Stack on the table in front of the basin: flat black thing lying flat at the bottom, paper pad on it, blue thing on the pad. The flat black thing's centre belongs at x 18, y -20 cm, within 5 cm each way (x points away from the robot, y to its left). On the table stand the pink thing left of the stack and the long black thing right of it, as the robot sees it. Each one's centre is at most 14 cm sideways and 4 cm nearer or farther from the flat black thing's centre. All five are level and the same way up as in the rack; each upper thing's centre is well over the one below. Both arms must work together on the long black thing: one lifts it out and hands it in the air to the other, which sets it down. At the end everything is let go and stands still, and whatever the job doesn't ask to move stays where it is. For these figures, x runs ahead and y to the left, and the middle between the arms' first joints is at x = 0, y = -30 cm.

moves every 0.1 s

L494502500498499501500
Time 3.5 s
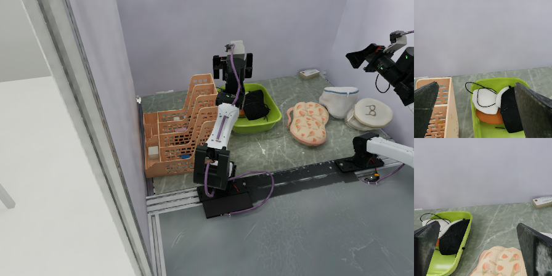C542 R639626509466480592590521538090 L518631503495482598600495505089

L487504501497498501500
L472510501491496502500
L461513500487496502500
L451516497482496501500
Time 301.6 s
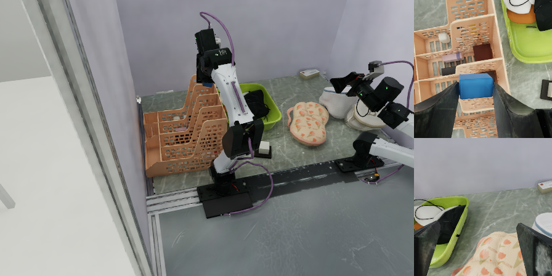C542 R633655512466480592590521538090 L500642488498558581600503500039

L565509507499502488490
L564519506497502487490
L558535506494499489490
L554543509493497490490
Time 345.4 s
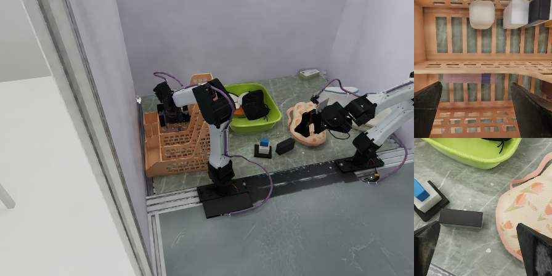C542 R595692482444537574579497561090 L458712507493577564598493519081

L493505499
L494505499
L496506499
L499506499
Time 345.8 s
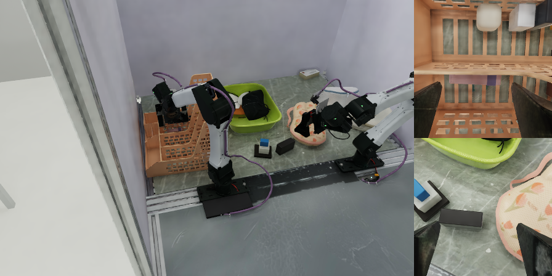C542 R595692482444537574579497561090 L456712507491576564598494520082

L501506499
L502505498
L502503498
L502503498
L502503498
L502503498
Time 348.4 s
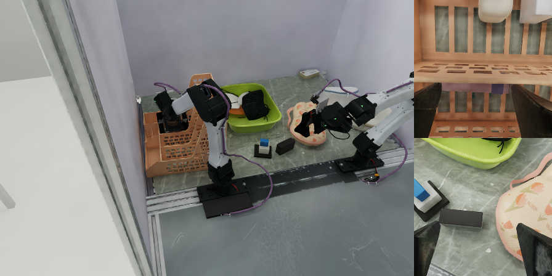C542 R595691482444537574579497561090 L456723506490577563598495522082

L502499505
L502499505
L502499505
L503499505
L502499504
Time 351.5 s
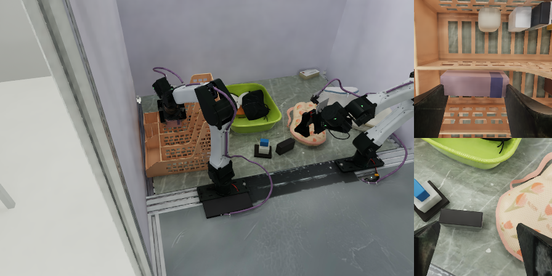C542 R595691482444537574579497561090 L456706507489576564598497520063

L503467493
L503473492
L502480493
L501483495
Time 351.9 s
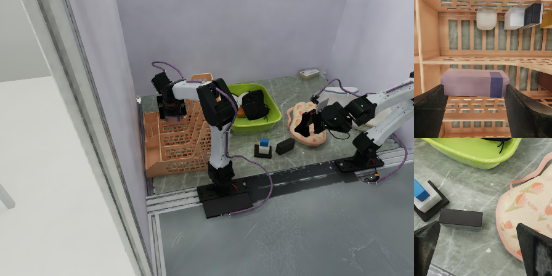C542 R595691482444537574579497561090 L457702506491578562598496520063

L500484496
L499484497
L498484498503500500500
L498483498504500501500
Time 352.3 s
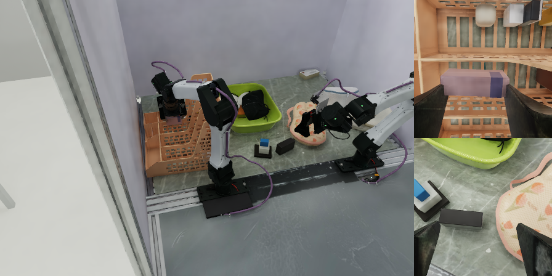C542 R595691482444537574579497561090 L457701505491578562598495520063

L498484499504500501500
L500489500
L501496501
hold
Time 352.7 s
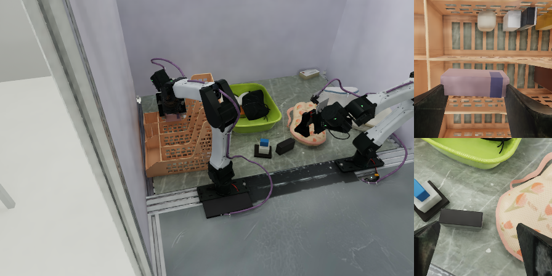C542 R595691482444537574579497561090 L457697505490576565598496520063

L500504500
L500504500
L499504500
L499503500
L499503500
L499503500
L499503500
L500503500
L500503500
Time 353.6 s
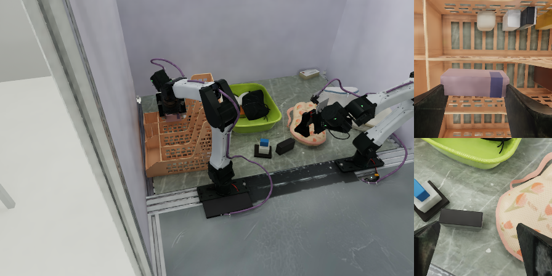C542 R595691482444537574579497561090 L457697505491576564598495520063

hold
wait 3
L499495500
L499489499500499501500
L501472500502498502500
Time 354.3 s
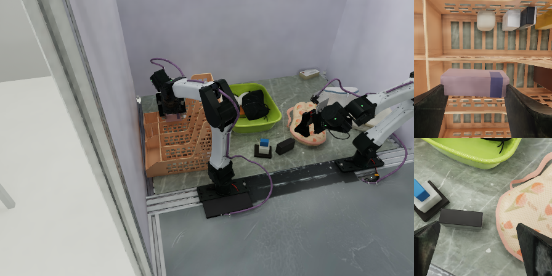C542 R595691482444537574579497561090 L457696505491576564598495520063

L503457501504498503500
L505436499506496505500
L507420496508494507500
L513409492510492508500
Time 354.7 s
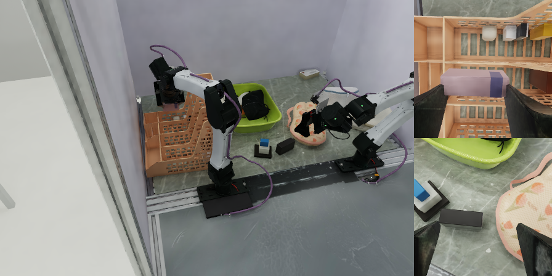C542 R595691482444537574579497561090 L455679507485571569598500522063

L520409491510492508500
L534418490509493506500
L543427489508493504500
L557442489506495502500
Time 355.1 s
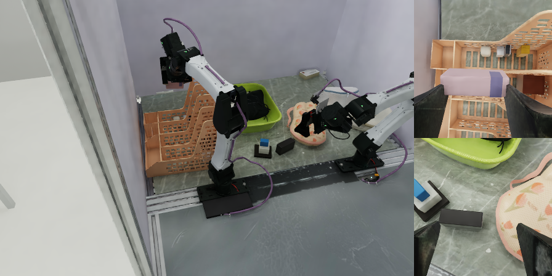C542 R595691482444537574579497561090 L464653507477560576597506524063

L566450488505496501500
L573463486504498499500
L575473485503498498500
L574485481502499496500
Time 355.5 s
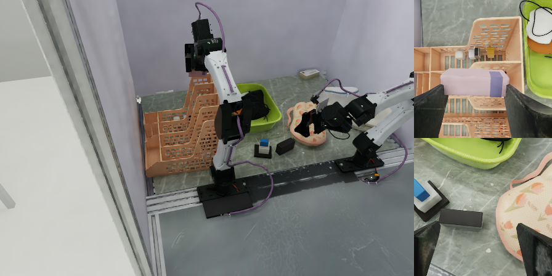C542 R595691482444537574579497561090 L490641507483557580599507516063

L573493480502499495500
L569505478501499495500
L566515477499499495500
L558535477495497496500
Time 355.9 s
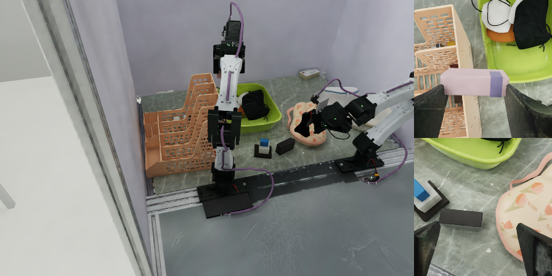C542 R595691482444537574579497561090 L518642502496557582600503503063

L551547479493495498500
L540560481491492501500
L532564481492491503500
L520566481494489505500
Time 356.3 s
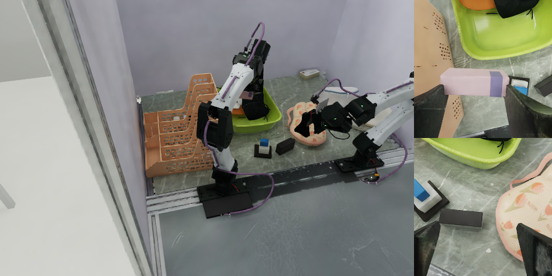C542 R595691482444537574579497561090 L534662494497570572600506498063

L514566481496489505500
L505566479499488503500
L499566477501487500500
L492565475502486496500
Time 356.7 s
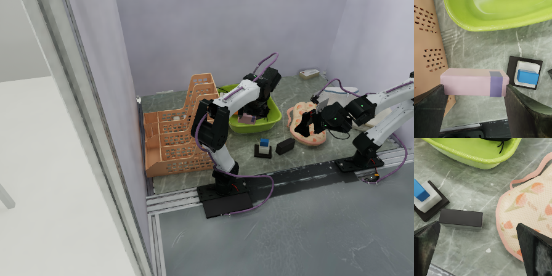C542 R595691482444537574579497561090 L537687484489577563599513501063

L489563475503486492500
L488557481505486489500
L488554485506486487500
L494546491507488487500
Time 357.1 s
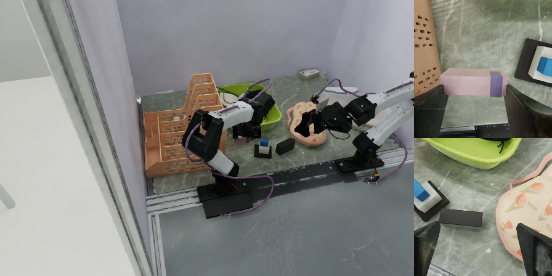C542 R595691482444537574579497561090 L532707475487579560599507511063

L498542496506491488500
L502533501506493491500
L503528504505495493500
L503524506505495495500
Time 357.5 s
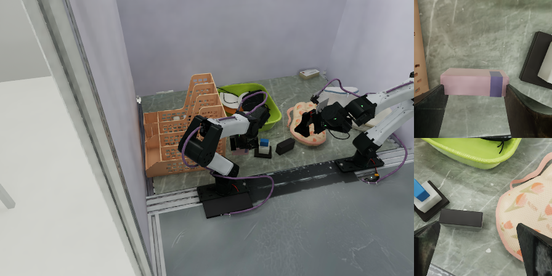C542 R595691482444537574579497561090 L532718473491579561599501515063

L502523506505496496500
L500520505504496498500
L500516504504496498500
L500509505504496498500
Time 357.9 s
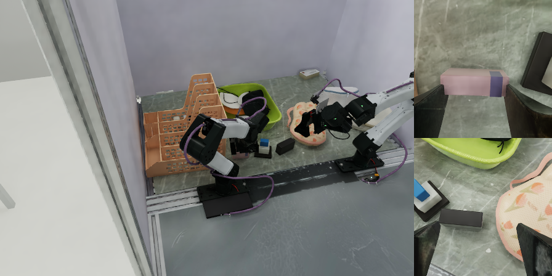C542 R595691482444537574579497561090 L533723473492578562599499515063

L499505504504496499500
L497504502503497499500
L496504500502497500500
L495505500502497501500
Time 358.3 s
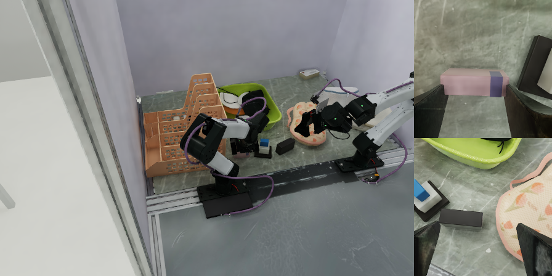C542 R595691482444537574579497561090 L533723474492578563599497516063

L495504500502497501500
L495504500502497501500
L495502500501497501500
L495501500
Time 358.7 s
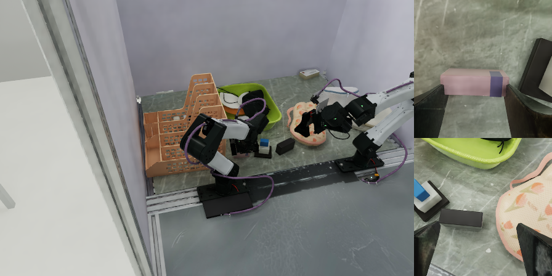C542 R595691482444537574579497561090 L533724475492577564598496518063

L496501499
L497501498
L498501498
L498501498
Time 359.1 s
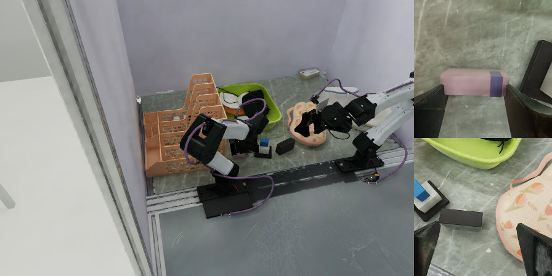C542 R595691482444537574579497561090 L532724475490576564598496519063

L498501498
L498502498
L499501498
L499501498
L499501498
L499501498
L499501498
L499501498
L499501499
hold
L500501499500501500525
L500501499500501500525
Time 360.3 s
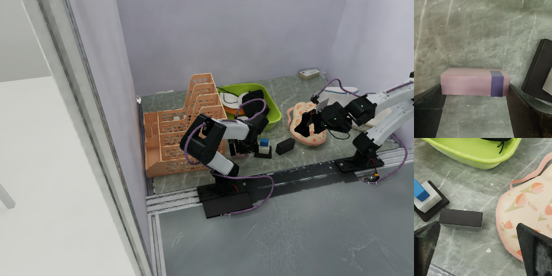C542 R595691482444537574579497561090 L532725474490577563598498519077

L500500500500501500519
L504497503
L505495505502501498500
L505495505502500498500
L505495505502500498500
L505490505502500498500
L505485505502500498500
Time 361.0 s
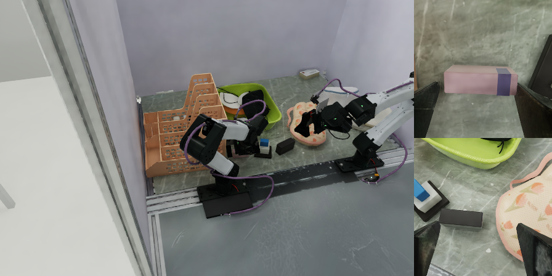C542 R595691482444537574579497561090 L531725473489578562598499519087

L505475505502500498500
L504468503
L503461501
L501457498499501501500
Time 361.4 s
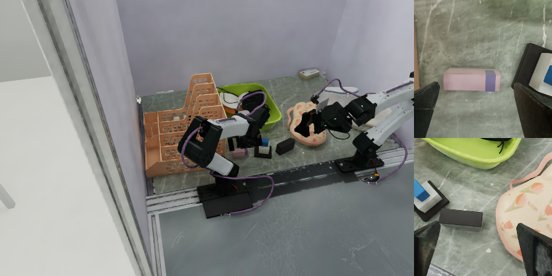C542 R595691482444537574579497561090 L533715476491575565598495519087

L500452497
L499448495498501503500
L498454494497501503500
L497461493497500504500
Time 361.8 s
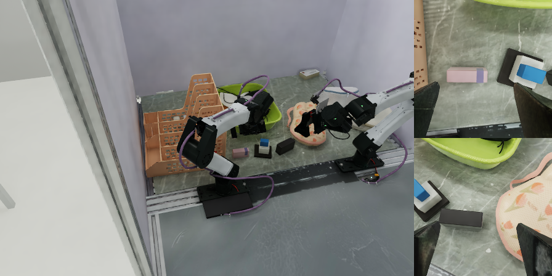C542 R595691482444537574579497561090 L535698477494574567598492518087

L494477492496500505500
L495486492495500505500
L495494494497499504500
L496497496498499503500
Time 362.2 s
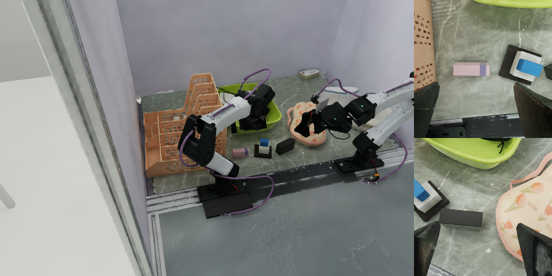C542 R595691482444537574579497561090 L534694476492576565598496517087

L498499498
L498498499
L499497500
L499497500
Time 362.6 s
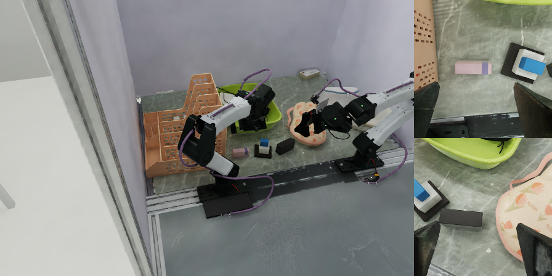C542 R595691482444537574579497561090 L534694475491576564599497517087

L500497500
L500497501
hold
hold
